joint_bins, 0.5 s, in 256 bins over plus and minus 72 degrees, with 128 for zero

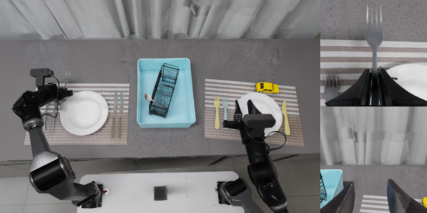R joints 26 40 -53 -43 36 43, 264 -271 292, 98 -1 -18, -1 -100 1, 37. L joints 28 95 -82 -30 55 39, 415 409 99, 58 -14 -80, -5 -99 14, 6. Camera -4 24 958, 37 -3 -93, -3 -100 2

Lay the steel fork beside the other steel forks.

128 126 128 128 128 128 94 158 129 133 121 133 164 0
